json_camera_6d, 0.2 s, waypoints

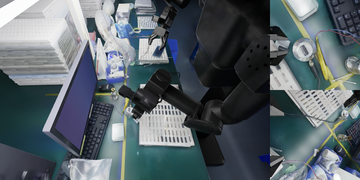R 131 -284 836, -36 83 43, -72 -54 43, 81. L 7 137 694, -19 51 84, 53 -67 52, 23. Camera 681, -1 -62 -78
{"right": {"position": [0.131, -0.284, 0.836], "rotation": [-0.588, 0.153, -0.794, -0.724, -0.538, 0.433], "gripper": 0.081}, "left": {"position": [0.007, 0.137, 0.694], "rotation": [-0.824, -0.549, 0.140, 0.532, -0.665, 0.524], "gripper": 0.023}}

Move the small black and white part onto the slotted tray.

{"right": {"position": [0.131, -0.284, 0.836], "rotation": [-0.593, 0.155, -0.790, -0.722, -0.537, 0.436], "gripper": 0.082}, "left": {"position": [0.008, 0.134, 0.700], "rotation": [-0.825, -0.548, 0.136, 0.529, -0.665, 0.528], "gripper": 0.021}}
